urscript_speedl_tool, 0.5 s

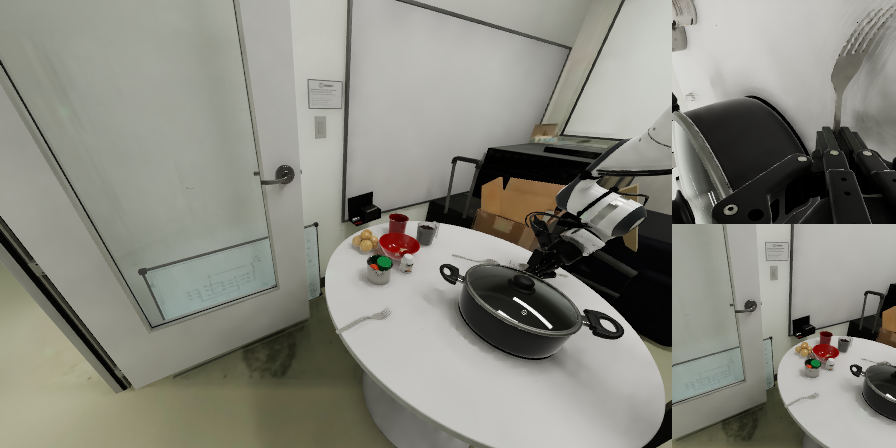R 641 495 571, -76 63 -15, 65 76 -5, 6. Camera 537, 1 47 88, 100 -1 0

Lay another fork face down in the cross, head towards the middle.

speedl(in_tool([0.004, 0.023, 0.018, 0.00, 0.00, 0.00]), a=5)
rq_move(255)
